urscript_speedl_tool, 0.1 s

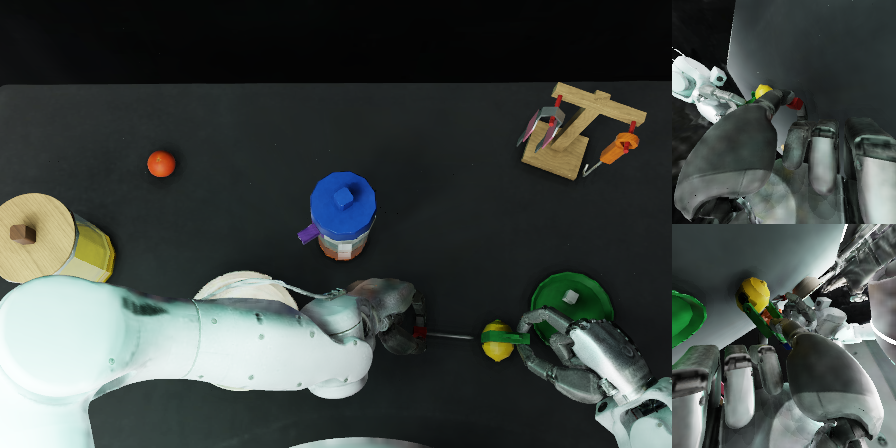R 261 874 50, -78 60 17, -20 2 -98, 10, tips -46 -83 194, -46 -103 195, -26 -72 102, -8 -80 92, 10 -87 83. L 127 919 60, 51 76 -40, -2 47 88, 10, tips -40 88 188, -42 108 190, -23 77 100, -6 82 91, 13 89 80. Camera 951, 0 97 24, 100 0 0

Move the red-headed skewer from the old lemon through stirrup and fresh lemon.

speedl(in_tool([0.008, 0.000, 0.006, 0.00, 0.00, 0.00]), a=5) # right
rq_move(255) # right
set_thumb([0.000, 0.000, 0.000]) # right
set_index([0.000, 0.000, 0.000]) # right
set_middle([0.000, 0.000, 0.000]) # right
set_ring([0.000, 0.000, 0.000]) # right
set_little([0.000, 0.000, 0.000]) # right
speedl(in_tool([0.001, 0.005, 0.003, 0.00, 0.00, 0.00]), a=5) # left
rq_move(255) # left
set_thumb([0.000, 0.000, 0.000]) # left
set_index([0.000, 0.000, 0.000]) # left
set_middle([0.000, 0.000, 0.000]) # left
set_ring([0.000, 0.000, 0.000]) # left
set_little([0.000, 0.000, 0.000]) # left
